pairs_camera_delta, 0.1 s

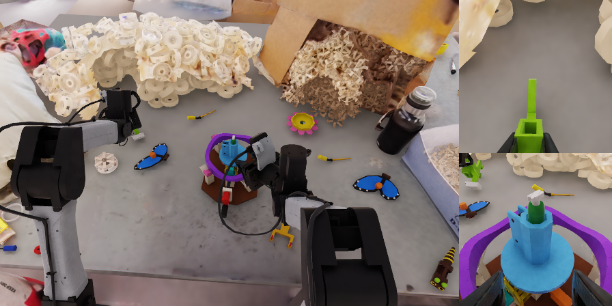R 44 15 784, -56 -39 73, 81 -47 36, 50. L -355 -113 951, -34 -23 91, 90 -34 25, 18. Camera 761, 0 -61 -80

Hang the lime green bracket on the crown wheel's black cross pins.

R: position x=+0 y=+0 z=+0 rotation rx=+0.1 ry=-0.1 rz=+0.0 grip=+1 | L: position x=+36 y=+18 z=-36 rotation rx=-10.7 ry=+14.6 rz=-6.8 grip=-14
